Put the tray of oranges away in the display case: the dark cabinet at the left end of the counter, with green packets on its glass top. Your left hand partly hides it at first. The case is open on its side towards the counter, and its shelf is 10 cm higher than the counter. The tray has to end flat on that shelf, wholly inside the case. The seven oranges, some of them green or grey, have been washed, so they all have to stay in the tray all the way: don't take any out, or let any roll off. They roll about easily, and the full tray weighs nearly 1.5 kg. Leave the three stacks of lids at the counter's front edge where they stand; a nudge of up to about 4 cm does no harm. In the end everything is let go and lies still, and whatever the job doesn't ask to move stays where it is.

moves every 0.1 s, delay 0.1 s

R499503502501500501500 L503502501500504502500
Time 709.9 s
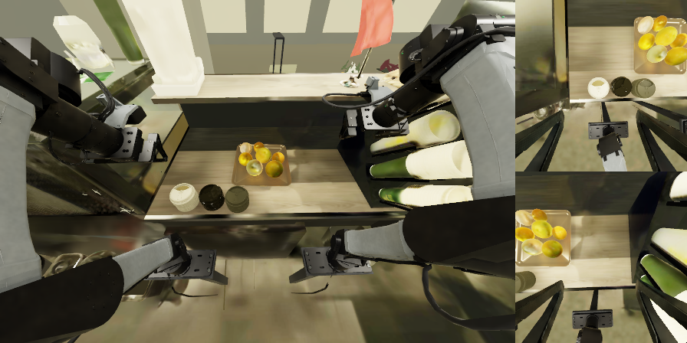C549 R580565342501589545600499500098 L433567319502590543600498499098

R497505504502501503500 L507505502501508503500
R493510509505501505490 L517512504502515506490
R488513512507501507490 L525518505503520509490
R484517512507501509486 L531523505502521509486
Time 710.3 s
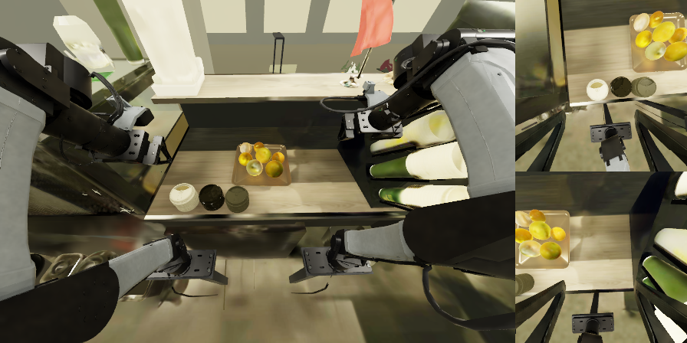C549 R580569344500589546600500499091 L436569320504589545599502489091

R480517513508501509490 L531525504502518509490
R479514512507501508495 L527524504501514508495
R479514511506501508490 L526523504501512508490
R480515513507501509491 L527524506502511508490
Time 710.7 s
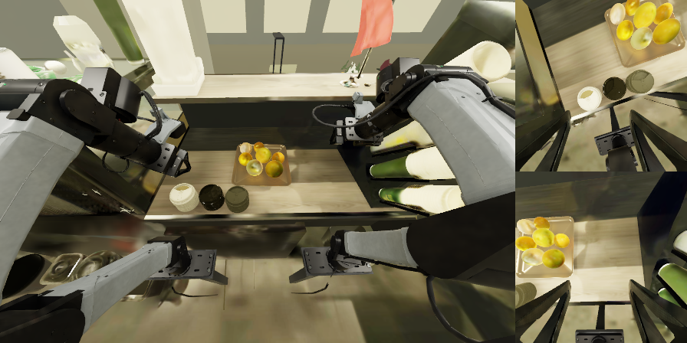C549 R576578349496586551600506498077 L448577323508589546593510465078

R481515512506501508500 L526523505502511508495
R480516512506501509490 L525524505501510508490
R480516513506501509490 L527524506502511508490
R481515512506501508495 L526524506502511507495
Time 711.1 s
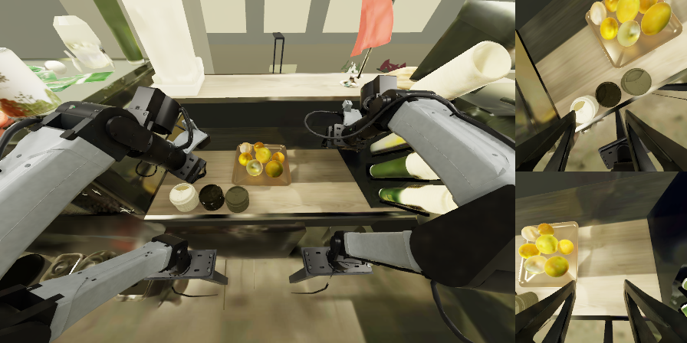C549 R572586355492583556599512497063 L459584325509588547584518449064

R481515512506501508490 L526526506501511508490
R480516514506501508490 L527526507502512508490
R481516512505501508495 L527525507502512508494
R481519513504500509490 L527526506501513509489
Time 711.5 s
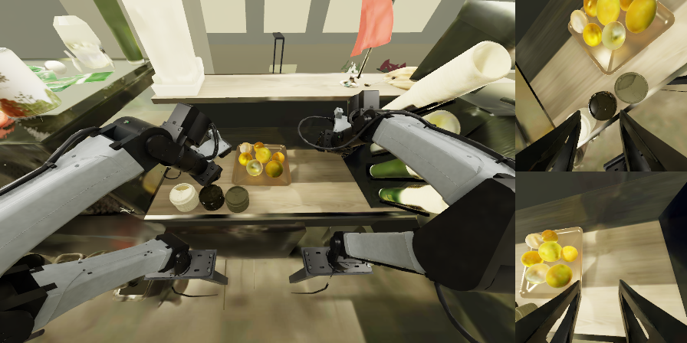C549 R567593360488578561598518496052 L470592328511587548574525438052

R481522514504500509491 L529527507502514509490
R481523514502500508500 L527526506502514509495
R480524513502500508490 L527527505502515510490
R480523515503501508490 L529526506502516510490
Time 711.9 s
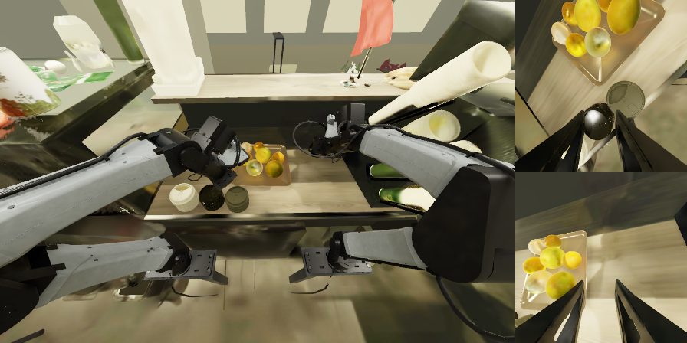C549 R563600366484573566597524497040 L480600331512587548562531428040

R482523513503501508495 L527526505502516510495
R482524513502501508494 L527527505502516510494
R482524514502500508495 L529527505502517510494
R482523513502500508500 L528526504502517510500
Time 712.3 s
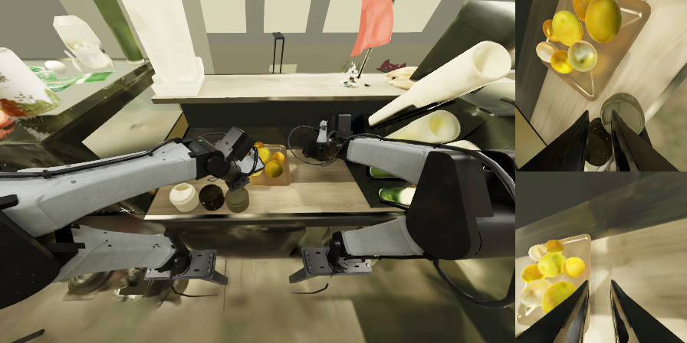C549 R558608371481569570595530497029 L491608334514587548547537420029

R482524512502500508500 L528527504502517510500
R482522512502500508500 L527525504503517510500
R483521510502500507500 L524523503502516509500
R486516506501500506500 L517516502502512507500
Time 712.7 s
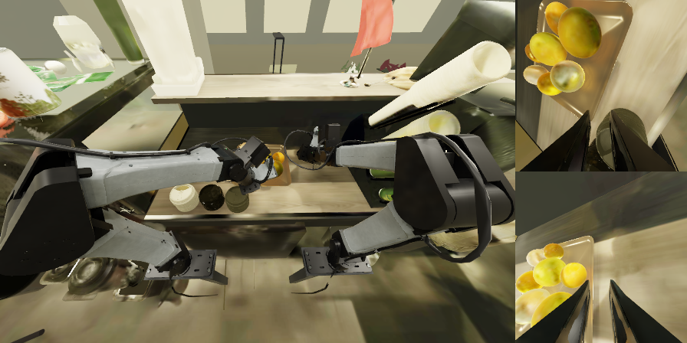C549 R554615376477564573593536497028 L501616336515587547530541414028

R488512505501500506500 L516511503503512506500
R489509506502500505500 L516508503503512505500
R489509506502499505500 L516507503503512506500
R490509504501499504500 L515505503503510505500
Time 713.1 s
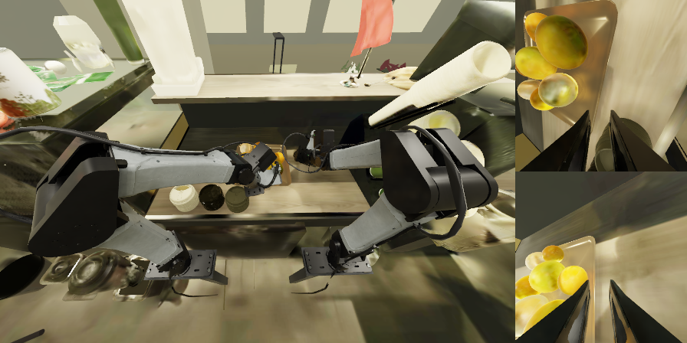C549 R552619379476561576592540497028 L504622337515588546517544412028

R491507503501499504500 L515501504503509503500
R491505502501499504500 L515498505503508502500
R491505502501499504500 L515497505503509502500
R491505503501498504500 L516498505504510502500
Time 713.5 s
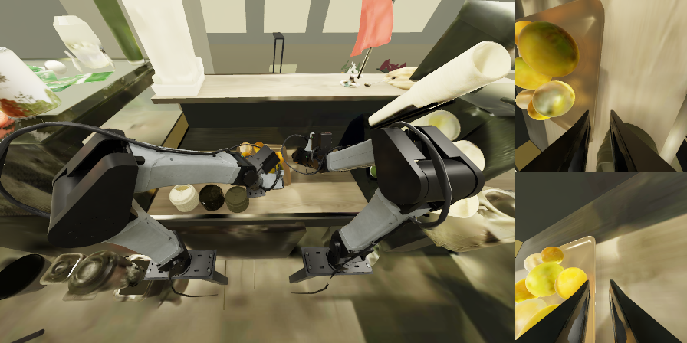C549 R551622380475559577590543497028 L506624337514588545508544411028

R490505503502498504500 L516499504504510502500
R491504501501498504500 L513498503503508501500
R492503499500498503500 L511497503502505501500
R493500499500498502500 L510495503502503500500
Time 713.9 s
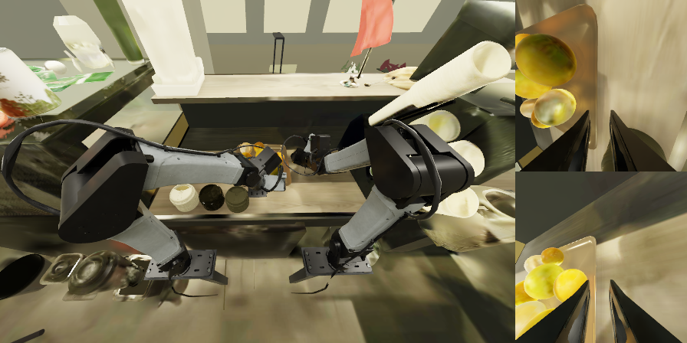C549 R550623381474557578589545497028 L508625338515588545500546411028

R493499500 L509495502
R493499500 L508495502
R494499500 L508495502
R495500500 L507496502
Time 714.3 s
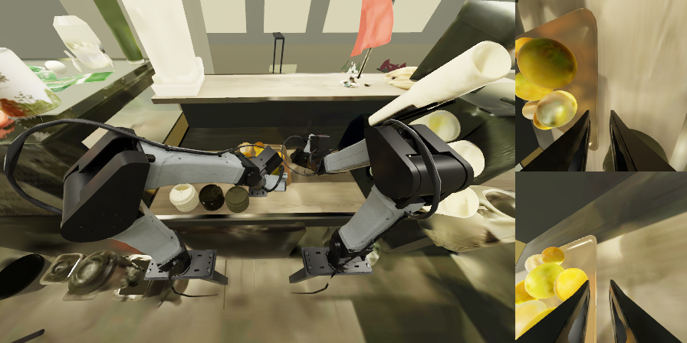C549 R550623381473557577589545498028 L509625338516588546498547412028

R497500500 L504497501
R498500500
hold
hold
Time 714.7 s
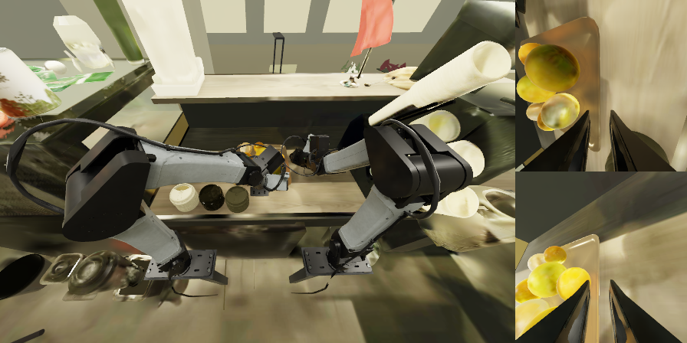C549 R549623381472557577589546499028 L511624338516587546498547412028

hold
R498503500 L500504502
R495507500 L500508504
R492514499 L499514506
R492518499 L497518507
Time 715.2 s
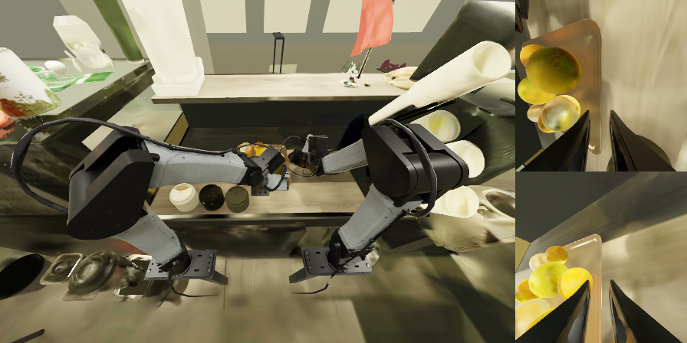C549 R547624381470556578588547501028 L512625340517586547498548413028

R497515499499503500500 L494516505
R499513499499503499500 L491518503497500502500
R501511500499504499500 L490517503
R501511500499503499500 L490518503497500501500
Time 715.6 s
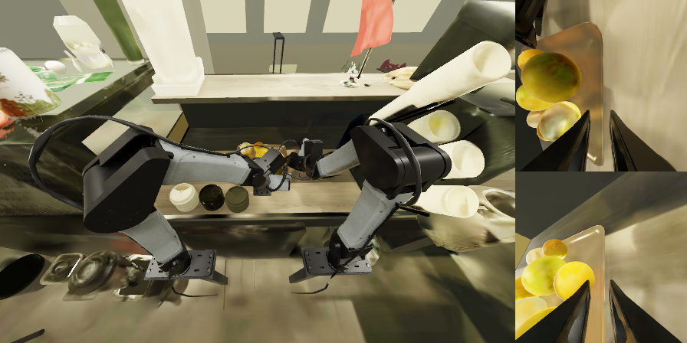C549 R543628381468556577588548502028 L514627342518586549497550413028

R501510500499503498500 L490519501497500501500
R500510500499503498490 L488519500496499502490
R500509501500503498490 L487520499496499502490
R500509501500503499495 L488520500496499502495
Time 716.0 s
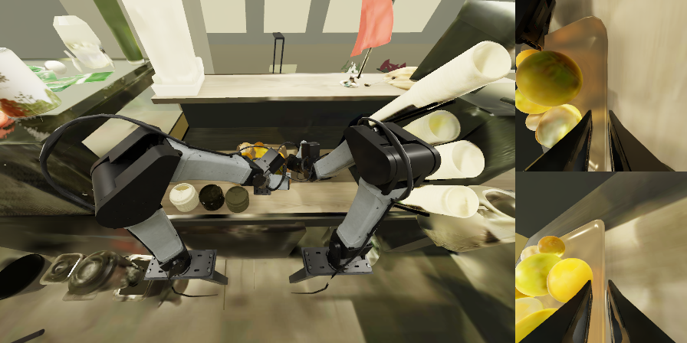C549 R542631381468556577588548501021 L514630344518585550497551414021

R502507501500503498500 L489517499496499502500
R504505500499503498493 L488517498496499502493
R505502501500503498493 L488517498496499502493
R505501501 L487517498496499502500
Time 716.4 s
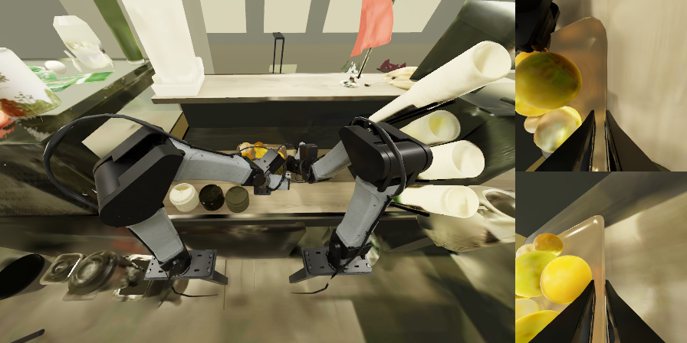C549 R541633381469556577588548500014 L515630345520585549497551414014

R504500501 L486516496495498503500
R503500501 L486515495495499503500
R503500500 L489513494496499502500
R503500500 L492511493496500502500
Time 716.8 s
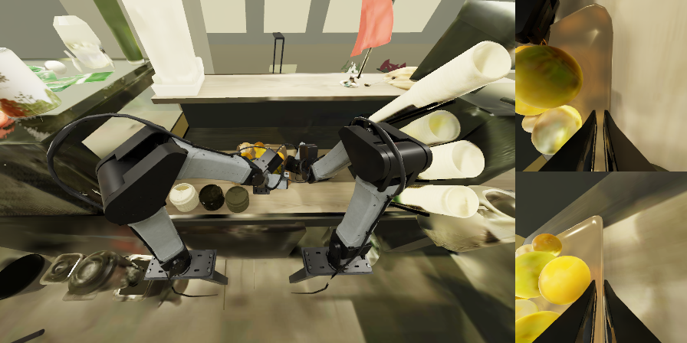C549 R541633381470556577588547500012 L513632346518585550498551414012

R502500500 L495510492496501502500
L496508492496501501500
L497508493497501501500
L498507493497501501500
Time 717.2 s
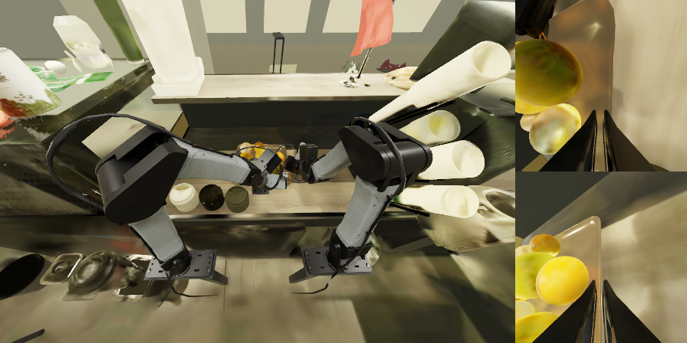C549 R542634381471557577589546499012 L512632347518585550499551414011

L498506493497501501500
L499505494497501501500
L499506494497501501500
L499505494
L499505494
L499505494
L499505494
L499505494
L499505494
L499505494
L499505494
L499496491
L499487488
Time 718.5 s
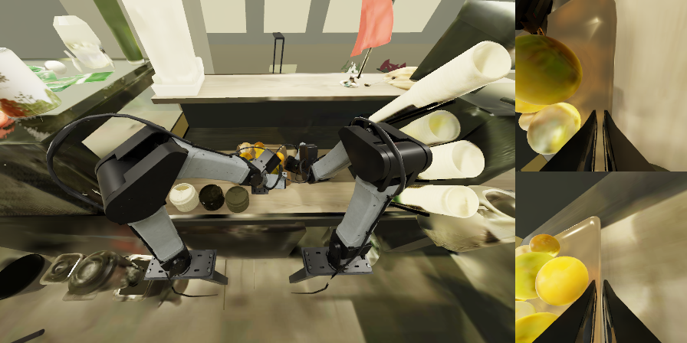C549 R542634381472557577589546499012 L511632347517585550499551414011

L500483486
L506480488
L511480492502500496500
L512480495503500495500
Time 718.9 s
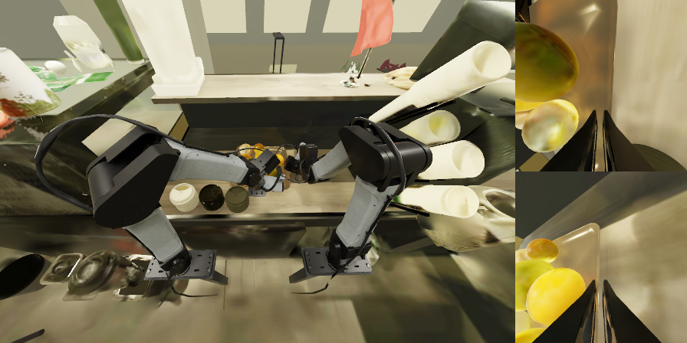C549 R542634381472557577589546499012 L508632342513588545496546411011

L512482498504500494519
L513482499504500494519
L513485498503501494510
L513487498502501495500
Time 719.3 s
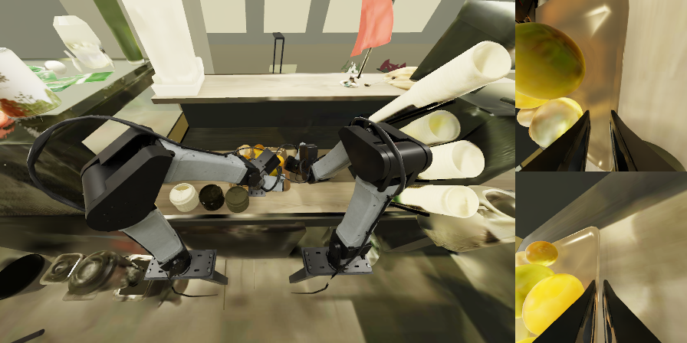C549 R542634381472557577589546499012 L508631342513588546497547412028

L512488498502501495500
L512488498502501495500
L510490500501501496500
L507492501501501497500
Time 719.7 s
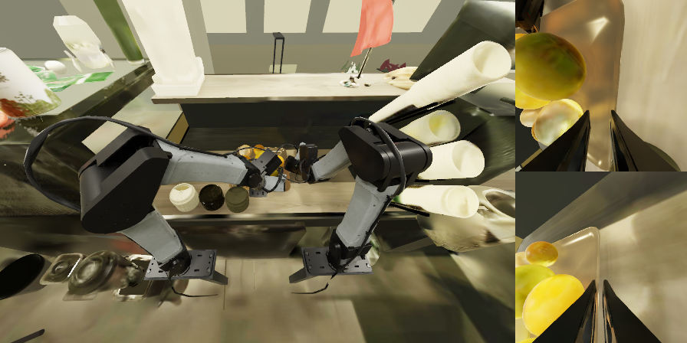C549 R542634381472557577589546499012 L509630340515588546497547412029

L502493506
L499492511504498499500
L498492511505498500500
L498492511505498500500
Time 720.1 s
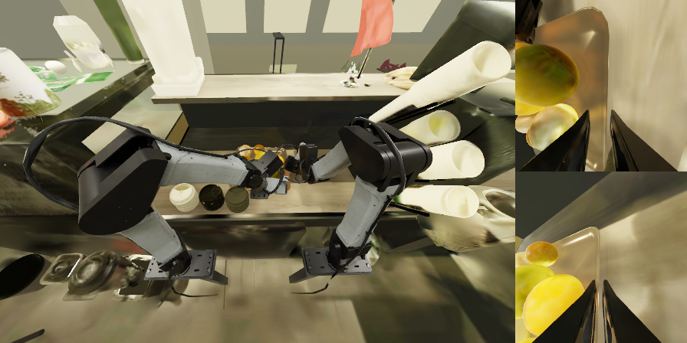C549 R542634381472557577589546499012 L511630338517589543496544410029

L499492510504498500500
L499493508503499500500
L500493507503499500500
L501494506
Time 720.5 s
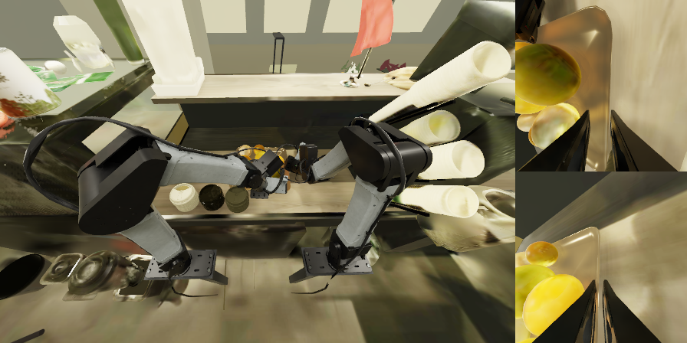C549 R542634381472557577589546499012 L511630339517588544496545411029

L501495505
L501497503
L501498502
hold
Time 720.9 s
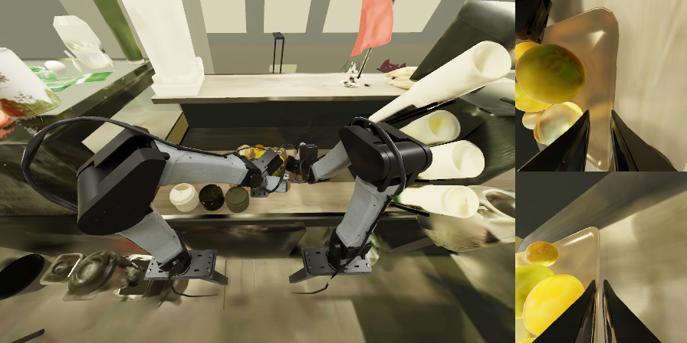C549 R542634381472557577589546499012 L511628340517587546497547412029

hold
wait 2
L500498500
L500496501
L500494499
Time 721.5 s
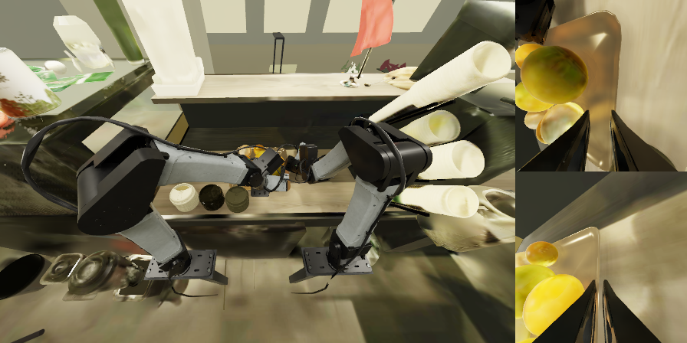C549 R542634381472557577589546499012 L511628340517587547497548412029

L498494496
L496495489499502500500
L496495485
L495500479499503501500
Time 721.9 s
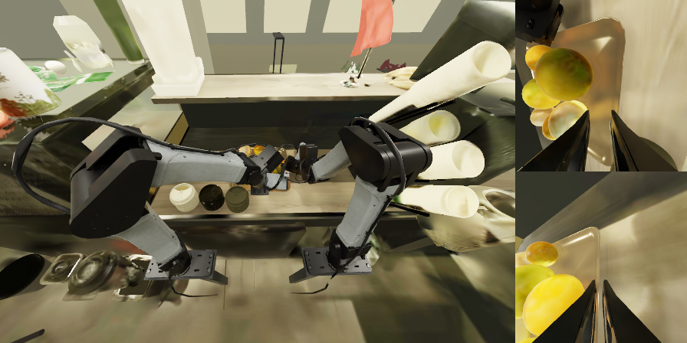C549 R542634381472557577589546499012 L511624341519586548498549413029

L493509474497502503500
L493517472496502504506
L494519475496501504506
L493519482496500504500
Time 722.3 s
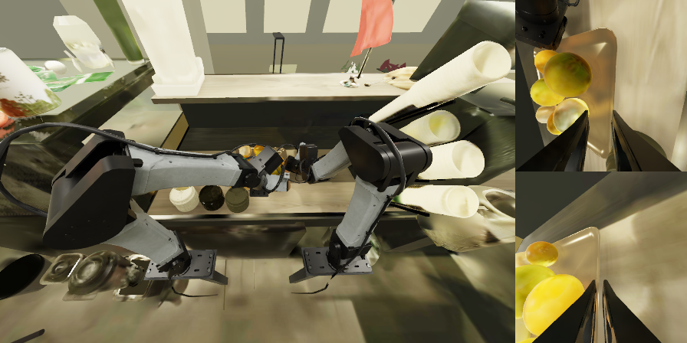C549 R542634381472557577589546499012 L511622337521585548496550413033

L494518488497499503500
L495520492497499503500
L495522494497500503500
L494526495496500503500
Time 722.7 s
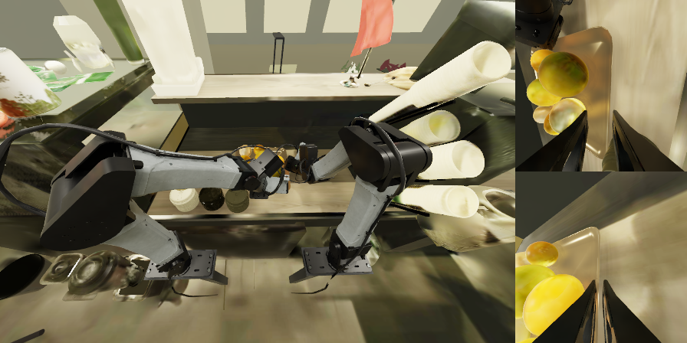C549 R542634381472557577589546499012 L512623336521585549497551414034

L492530496495500505500
L492533495495501506496
L491532495495501506500
L490530495495501505500
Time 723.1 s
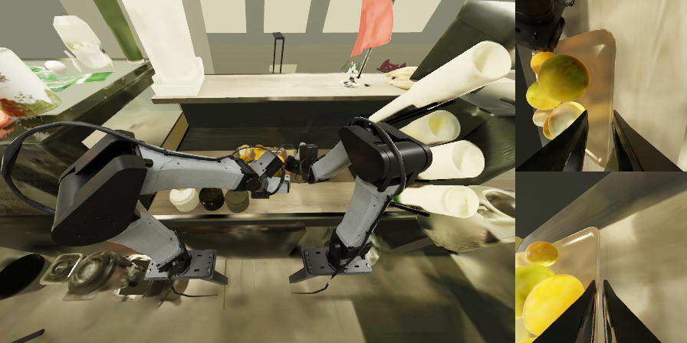C549 R542634381472557577589546499012 L513625338522584550498552414032

L490528493494501505500
L491528493494501505493
L492529493494501505493
L491529494494501505500
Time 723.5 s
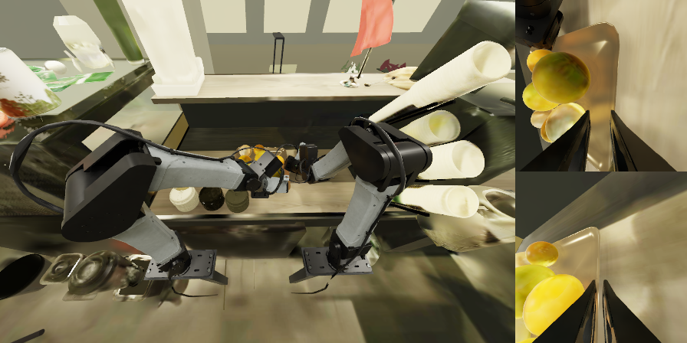C549 R542634381472557577589546499012 L512627339522584551498552415027

L491527492494501505500
L491524490494501505500
L492523489494501505500
L492523489494501505500
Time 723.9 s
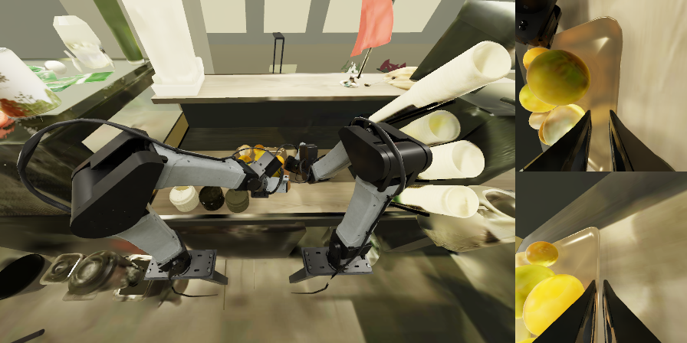C549 R542634381472557577589546499012 L512628340521584551498552415025

L492523489494501505500
L492522489494501504500
L493518490495501503500
L494516490495501503500
L495515490495501503500
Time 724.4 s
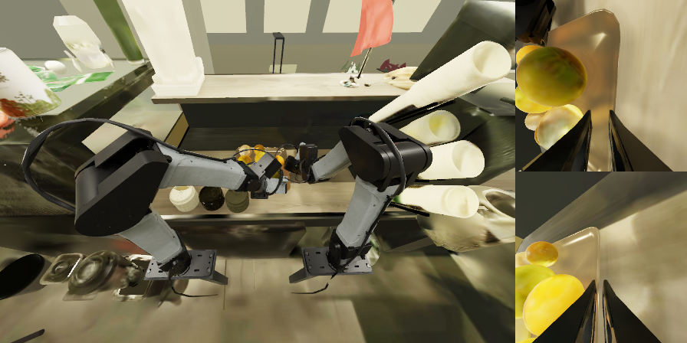C549 R542634381472557577589546499012 L512630340520584550497552414025

L495514490495501503500
L496512492496501503500
L496511492496501502500
L496511492496501502500
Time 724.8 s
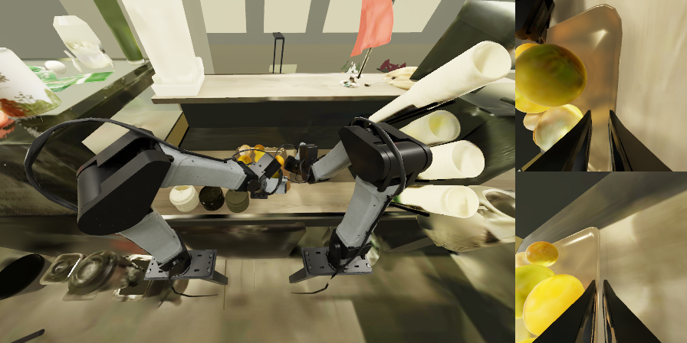C549 R542634381472557577589546499012 L511631341520584550498552414024

L496511491496501502500
L496511491496501502500
L496510491496501502500
L496510491496501502500
L496510491496501502500
L496510491496501502500
L496510491496501502500
L496510491496501502500
L501497498500501499500
L505483504503500496500
L507474505505500494500
L509466506506500492500
L508462505507500492500
L507461505507500492500
L506467499505500494500
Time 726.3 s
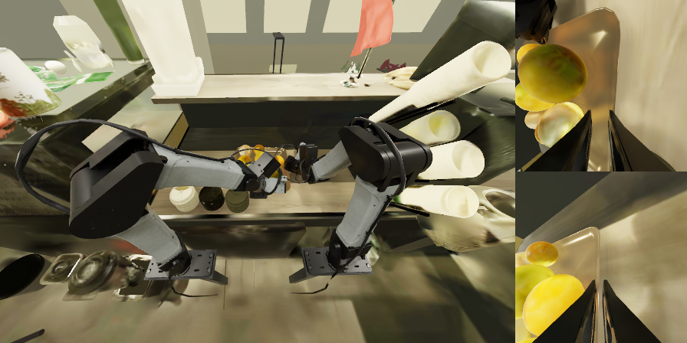C549 R542634381472557577589546499012 L511629340521584550498551414024

L505473492502500497500
L505478486501500499514
L507478483501500499514
L509475487502499497525
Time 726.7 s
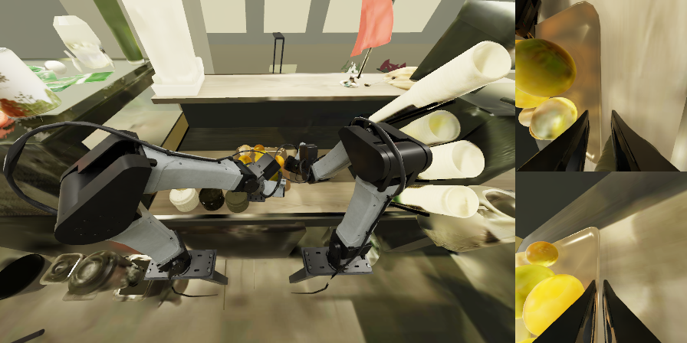C549 R542634381472557577589546499012 L508629334516588544493546411034

L509473492503498496519
L511474501506498494509
L514475509507498493500
L513479514508498492500
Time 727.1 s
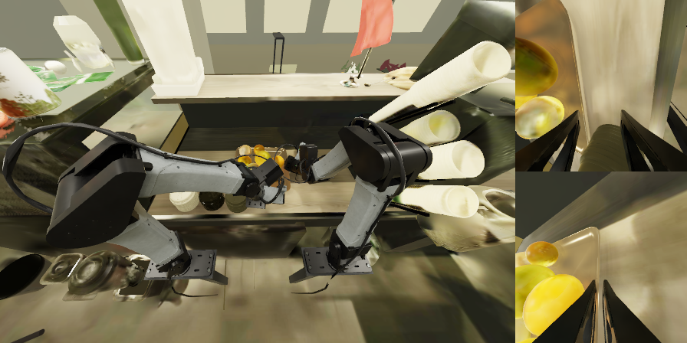C549 R542634381472557577589546499012 L507630328513591540491541409055

L513484517508498492500
L511485515507498493500
L507489513506498496500
L506491514505499496500
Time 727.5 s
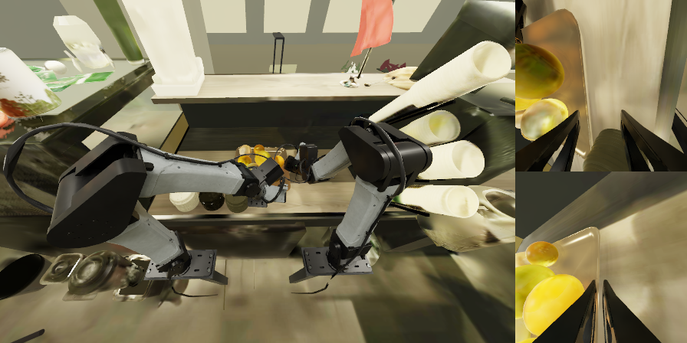C549 R542634381472557577589546499012 L509630330516590542492543410055

L506492516506499496500
L505491515505499497500
L505491515505499497500
L506490516506499496500
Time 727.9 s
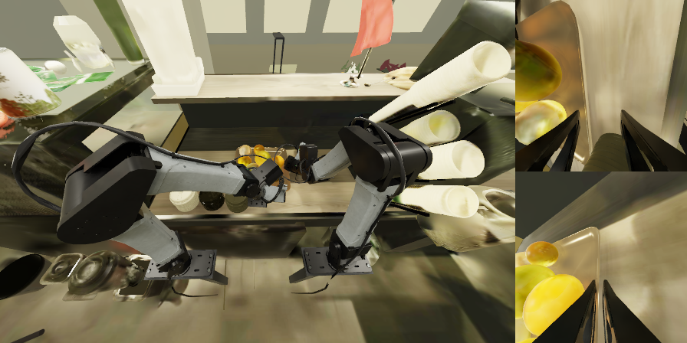C549 R542634381472557577589546499012 L509632331515590542493543410055

L507490517506499496500
L506489514505499497500
L506488513505499497500
L508485513506499496500
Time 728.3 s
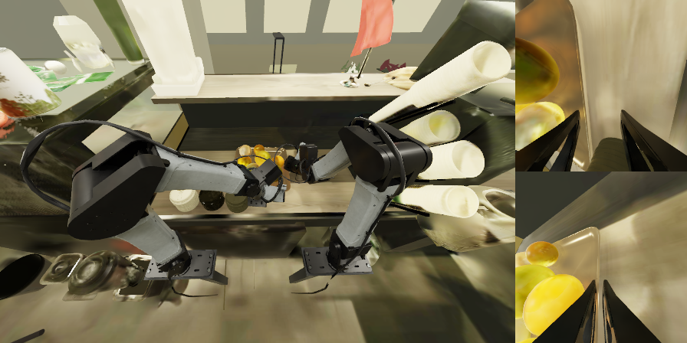C549 R542634381472557577589546499012 L508634332515590542493543410055

L508484513506499496500
L507484512506499496500
L507484512506499496500
L506485511505499496500
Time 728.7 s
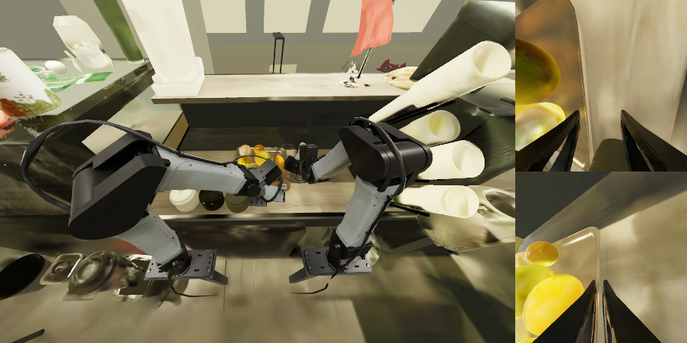C549 R542634381472557577589546499012 L509634333516589542493544410055

L506486509504499497500
L506487508504499497500
L506487507504499497500
L504490505503499498500
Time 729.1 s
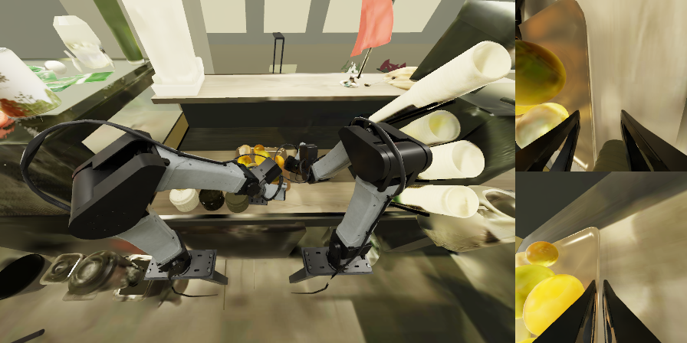C549 R542634381472557577589546499012 L510633334517588544494545411055

L503493503
L502496501
hold
hold
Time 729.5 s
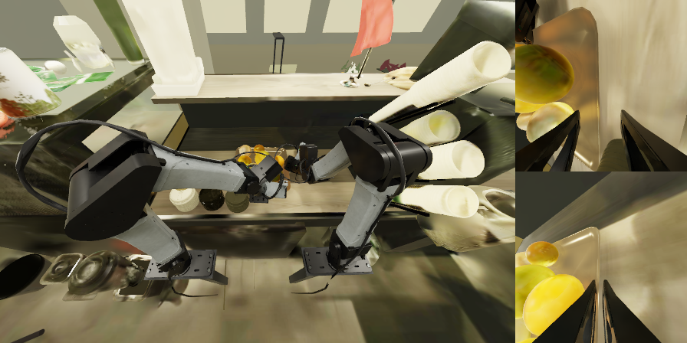C549 R542634381472557577589546499012 L510631335518587546495547412055

hold
hold
L501503502499500500483
L501506504499499500483
L502507504499500500491
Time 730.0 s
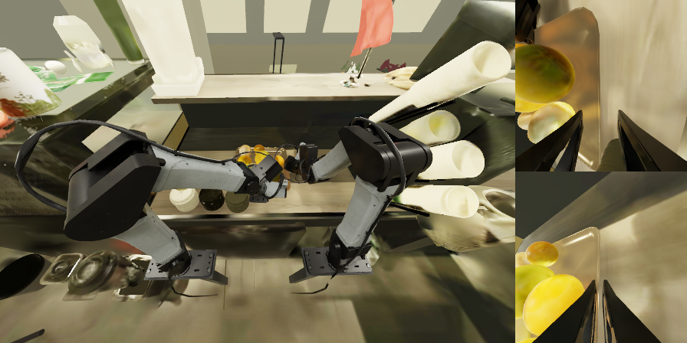C549 R542634381472557577589546499012 L511630336518587546495548412044

L500511504499500500485
L499515504498500501485
L497518502497500503493
L495520500496501504489
